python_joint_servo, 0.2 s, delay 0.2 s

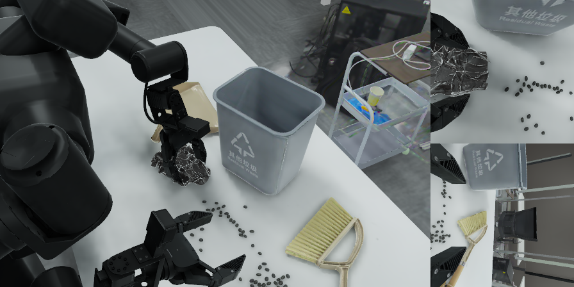R joints 73 -9 -4 -147 -7 -6 1, 267 -222 175, 96 14 -26, 14 -99 -2, 108. L joints -52 53 -75 -128 66 70 9, 306 98 12, 13 -32 -94, -93 -37 0, 84. Camera 30 -604 872, 32 64 -70, 90 -44 1
right.servo_j([1.278, -0.164, -0.065, -2.567, -0.125, -0.102, 0.022])
right.gripper.move(0.108)
left.servo_j([-0.904, 0.926, -1.312, -2.239, 1.146, 1.225, 0.152])
left.gripper.move(0.084)

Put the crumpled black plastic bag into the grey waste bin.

left.servo_j([-0.942, 0.943, -1.212, -2.304, 1.339, 1.322, 0.244])
left.gripper.move(0.077)
